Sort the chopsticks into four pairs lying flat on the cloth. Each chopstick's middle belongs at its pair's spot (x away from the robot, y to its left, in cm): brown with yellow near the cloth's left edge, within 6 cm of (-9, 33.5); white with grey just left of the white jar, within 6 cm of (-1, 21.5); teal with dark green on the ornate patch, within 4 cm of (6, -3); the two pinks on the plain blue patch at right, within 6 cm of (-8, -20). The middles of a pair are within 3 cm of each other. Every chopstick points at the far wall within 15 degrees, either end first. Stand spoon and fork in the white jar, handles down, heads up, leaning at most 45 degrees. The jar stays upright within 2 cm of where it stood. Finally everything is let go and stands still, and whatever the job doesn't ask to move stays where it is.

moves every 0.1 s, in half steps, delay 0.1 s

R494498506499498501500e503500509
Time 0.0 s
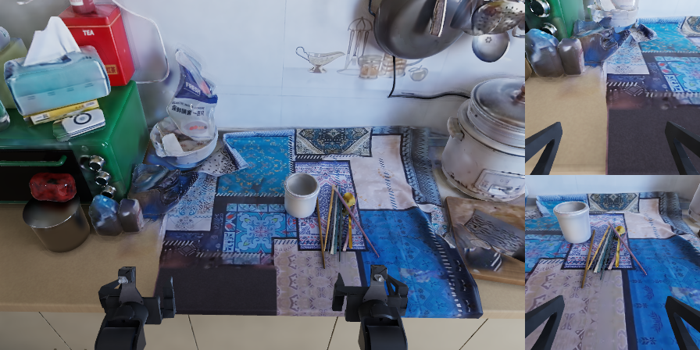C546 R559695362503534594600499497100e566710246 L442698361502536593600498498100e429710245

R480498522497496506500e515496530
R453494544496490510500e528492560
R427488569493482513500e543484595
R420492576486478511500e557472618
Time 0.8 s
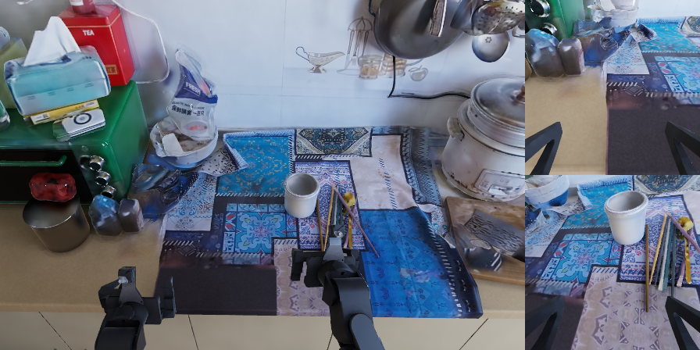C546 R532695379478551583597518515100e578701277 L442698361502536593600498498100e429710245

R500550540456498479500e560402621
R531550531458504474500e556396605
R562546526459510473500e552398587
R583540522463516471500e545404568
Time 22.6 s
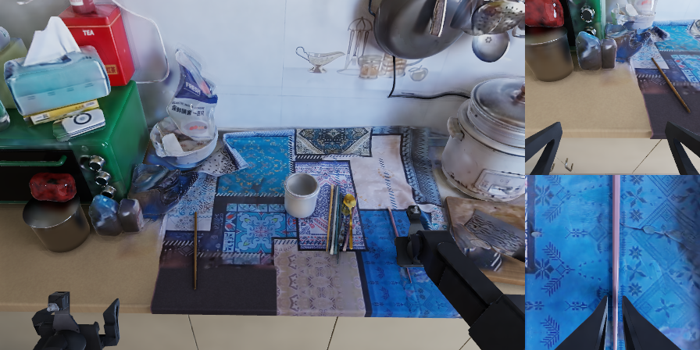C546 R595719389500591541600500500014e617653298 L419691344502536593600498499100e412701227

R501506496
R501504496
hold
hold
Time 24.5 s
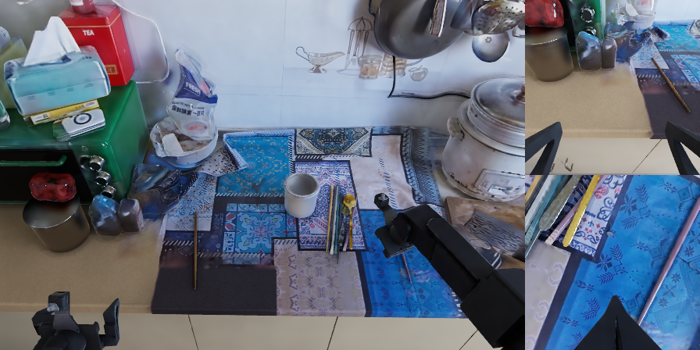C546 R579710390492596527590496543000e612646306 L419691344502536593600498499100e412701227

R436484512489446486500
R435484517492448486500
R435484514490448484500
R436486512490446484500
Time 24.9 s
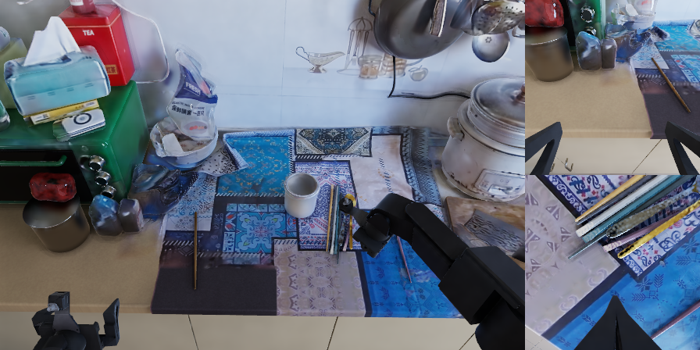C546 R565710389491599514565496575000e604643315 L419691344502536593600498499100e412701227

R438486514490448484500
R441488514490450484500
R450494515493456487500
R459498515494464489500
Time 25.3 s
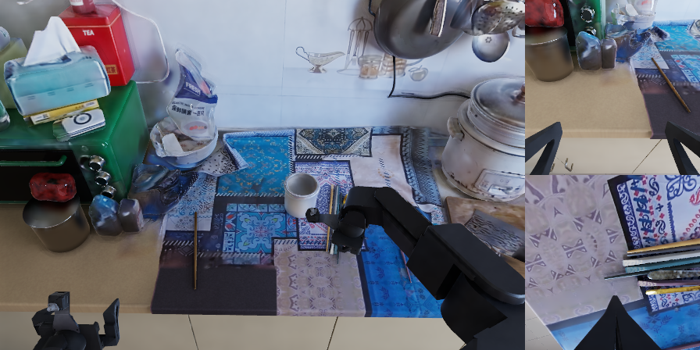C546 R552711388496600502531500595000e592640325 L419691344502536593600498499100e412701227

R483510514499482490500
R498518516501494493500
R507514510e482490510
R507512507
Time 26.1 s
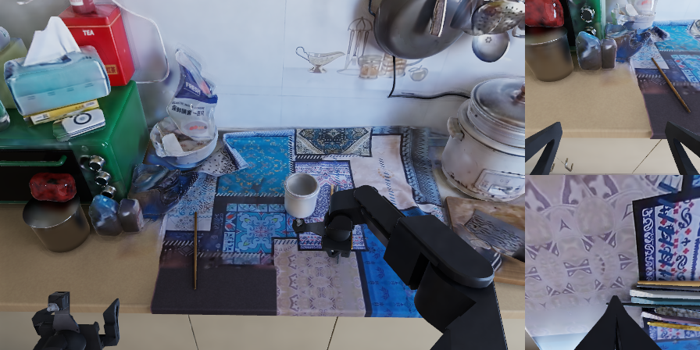C546 R548717389499600498519502598000e582639330 L419691344502536593600498499100e412701227

R499486510
R500486511
R499488510
R499492507
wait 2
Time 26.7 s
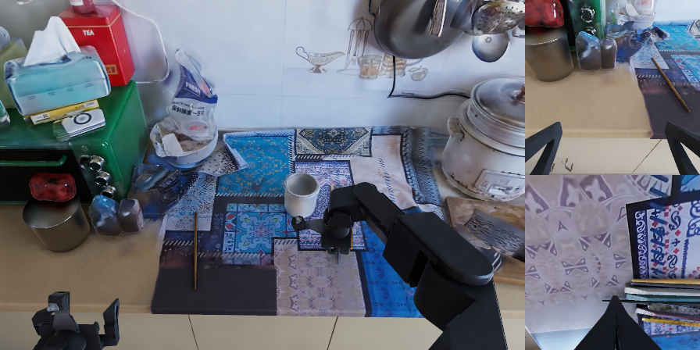C546 R548715390500600499518501598000e581638331 L419691344502536593600498499100e412701227

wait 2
R504506501500504500500
R507512504500506500500
R504520501
R500524497
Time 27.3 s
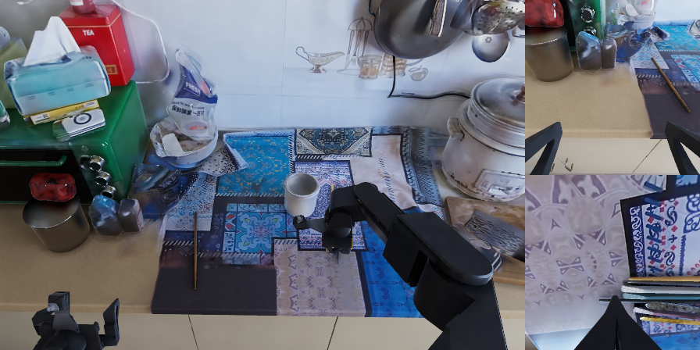C546 R549716391500600500520500598000e581638331 L419691344502536593600498499100e412701227

R497520494
R499514493
R500516492
R500520492
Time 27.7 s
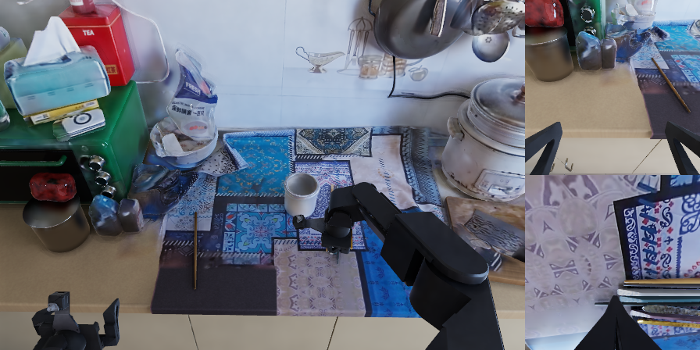C546 R548717392500600501521499598000e580638331 L419691344502536593600498499100e412701227

R500522492
R499524490
R499524487
R499526487
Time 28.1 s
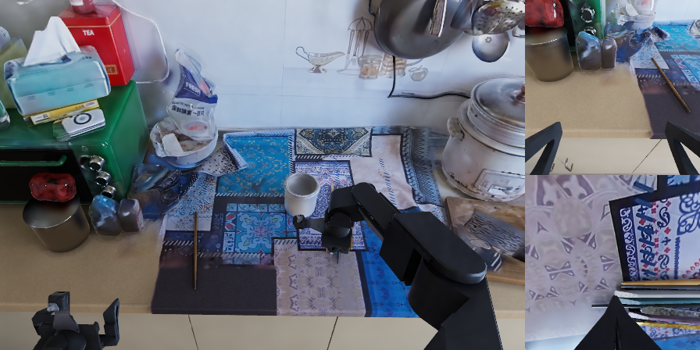C546 R548717392500600502521498598000e579638331 L419691344502536593600498499100e412701227

R500524486
R500522486
R499520484
R499520484
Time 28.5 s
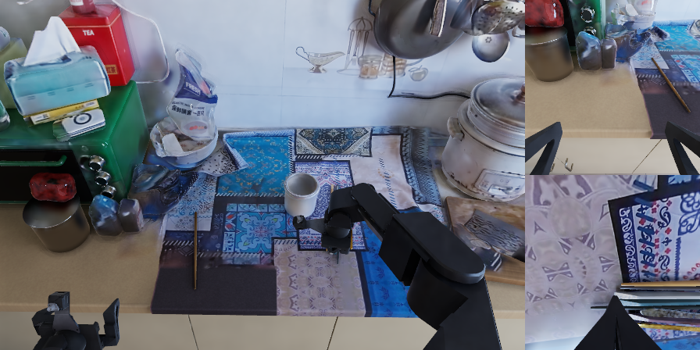C546 R549718393501600502521498598000e579639331 L419691344502536593600498499100e412701227

R497520486
R497516489
R499506496
hold
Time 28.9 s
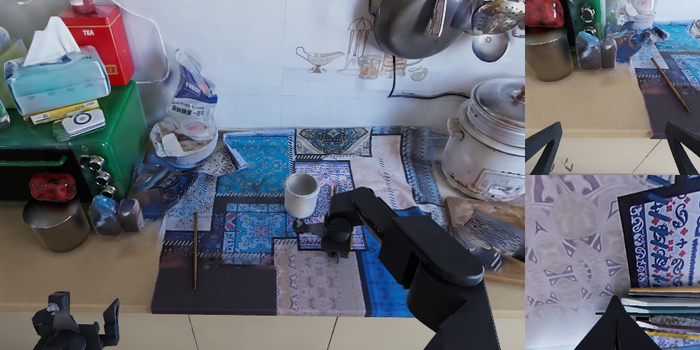C546 R549720391501600500521500598000e579640331 L419691344502536593600498499100e412701227

hold
R496502499
R493504501
R494504500500500500514
R497504500500502500514
R501504499500500500513
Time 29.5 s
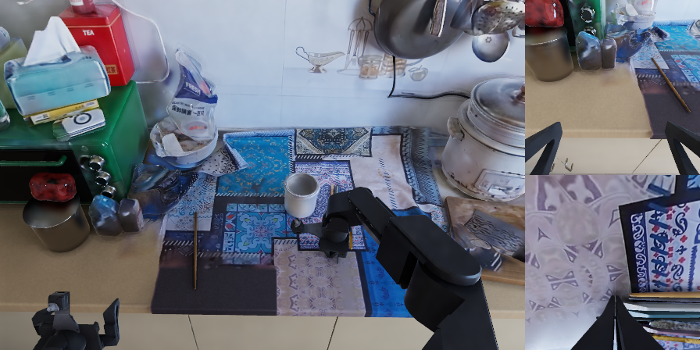C546 R547721391500600500521500598006e578640331 L419691344502536593600498499100e412701227

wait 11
R506500500
R507500499
R507500499
R507500499
R507500499
R507500499
R507500499
R507500499
R507500499
R507500499
R510498499
R513498499
R510498499500502500523
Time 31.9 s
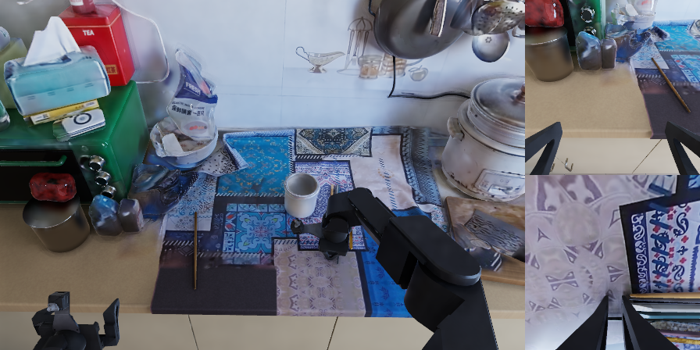C546 R547721391500600500521500598013e578640331 L419691344502536593600498499100e412701227

R507498499500502500523
R507498499500500500513
R507498499
R506498500
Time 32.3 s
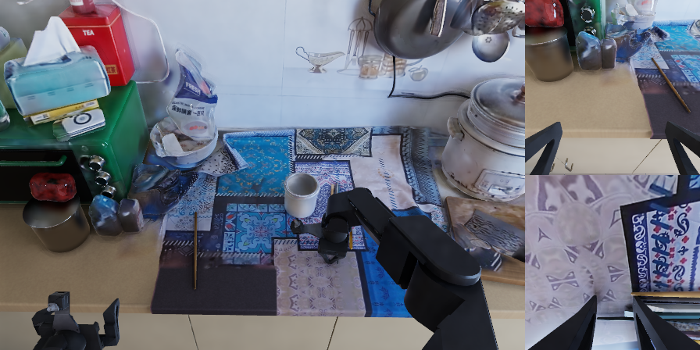C546 R547721391500600500521500598035e578640331 L419691344502536593600498499100e412701227

R506498500
R506498500
R506500500
R507500499
R508500500
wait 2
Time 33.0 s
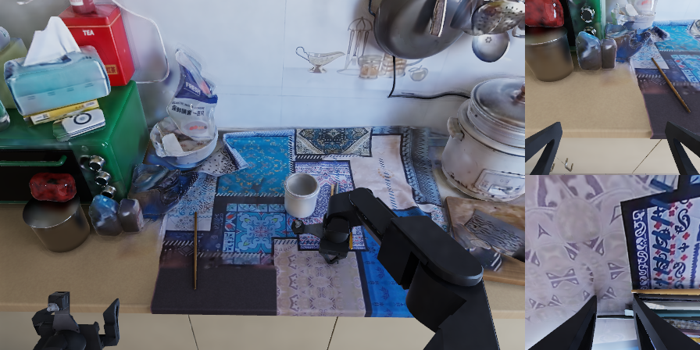C546 R548721391500600500521500598035e579640331 L419691344502536593600498499100e412701227

hold
hold
R499500501500500500540
R496500501500500500540
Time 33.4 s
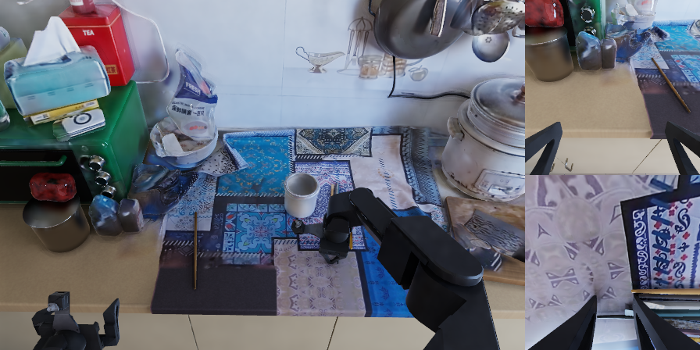C546 R548721391500600500521500598042e579640331 L419691344502536593600498499100e412701227

R496500501500500500539
R496500501500500500520
R496500501500500500508
hold
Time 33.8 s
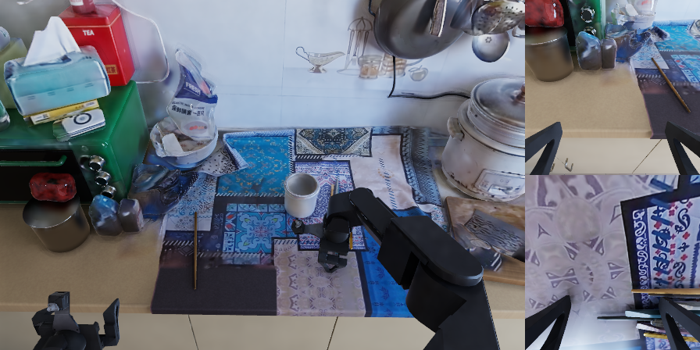C546 R548721391500600500521500598087e579640331 L419691344502536593600498499100e412701227

hold
hold
hold
hold
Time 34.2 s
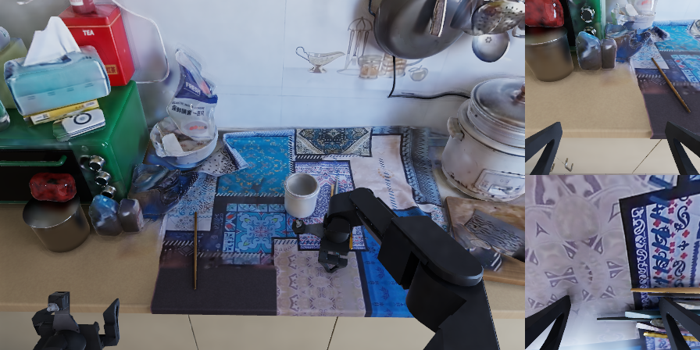C546 R548721391500600500521500598087e579640331 L419691344502536593600498499100e412701227

R500484500
R500470500
R493444501
R501424504
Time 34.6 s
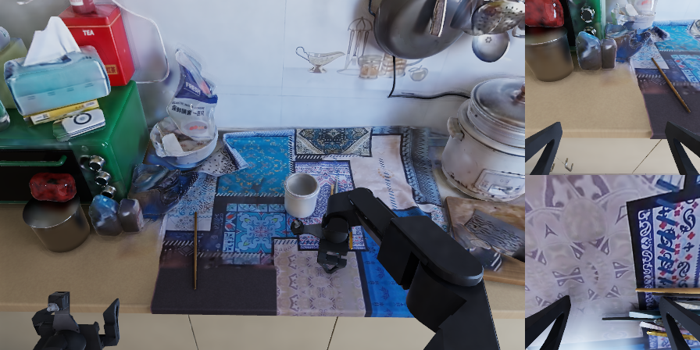C546 R547719389501600497521502598087e579640331 L419691344502536593600498499100e412701227

R504430516510510504500
R498452518514520506500
R493478507514534509500
R491484506517546511500
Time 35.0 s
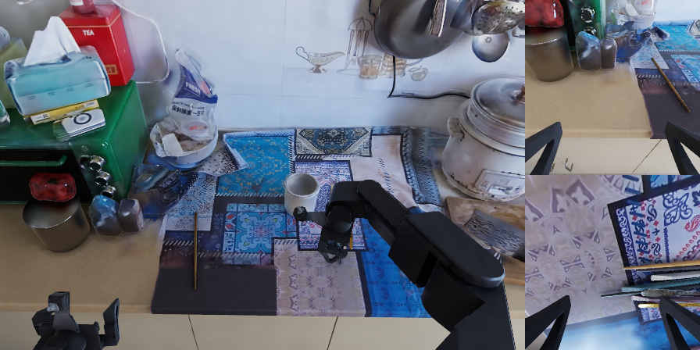C546 R548710392500600503534497594087e586638329 L419691344502536593600498499100e412701227

R492496494515548513460
R490502490515548513460e541520471
R486496494517550514460e534518475
R487490496518548513471
